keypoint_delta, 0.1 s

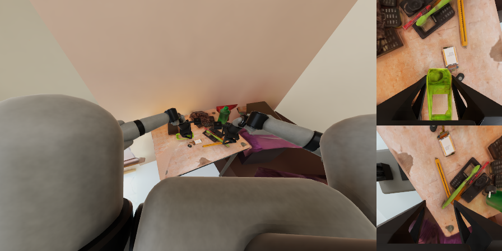R 222 504 380, -26 96 5, 12 -2 99, 59. L 23 552 449, 42 91 2, 10 -2 -99, 50. Base. Camera 599, 1 72 70, 100 -2 0

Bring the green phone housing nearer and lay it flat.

R492499506513501498497500490 L497500481485501487513500473 B500500500
